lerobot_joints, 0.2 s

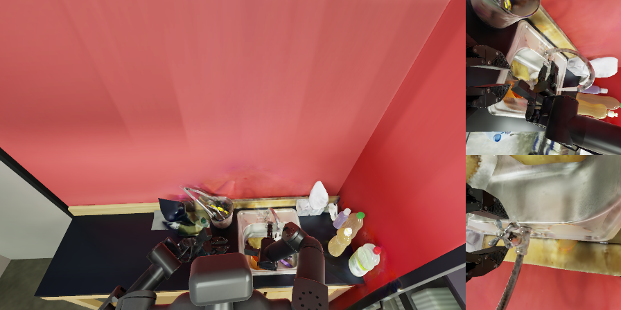R joints -71 -22 140 -82 -72 39 -79, 505 -254 30, 93 -23 -28, 30 6 95, 47. L joints -6 40 -29 -134 15 52 -34, 353 5 172, 27 -74 -62, -94 -34 0, 26. Camera -65 -53 1286, 68 0 -73, -3 -100 -3
{"right_j1.pos": -71.1, "right_j2.pos": -21.5, "right_j3.pos": 140.0, "right_j4.pos": -81.9, "right_j5.pos": -72.0, "right_j6.pos": 39.2, "right_j7.pos": -79.0, "right_grip.pos": 46, "left_j1.pos": -5.6, "left_j2.pos": 39.8, "left_j3.pos": -29.0, "left_j4.pos": -134.1, "left_j5.pos": 14.9, "left_j6.pos": 51.9, "left_j7.pos": -34.2, "left_grip.pos": 25}

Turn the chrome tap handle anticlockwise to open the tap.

{"right_j1.pos": -70.0, "right_j2.pos": -18.3, "right_j3.pos": 138.7, "right_j4.pos": -79.4, "right_j5.pos": -71.7, "right_j6.pos": 52.5, "right_j7.pos": -77.6, "right_grip.pos": 42, "left_j1.pos": -5.6, "left_j2.pos": 39.8, "left_j3.pos": -29.0, "left_j4.pos": -134.1, "left_j5.pos": 14.9, "left_j6.pos": 51.9, "left_j7.pos": -34.2, "left_grip.pos": 25}
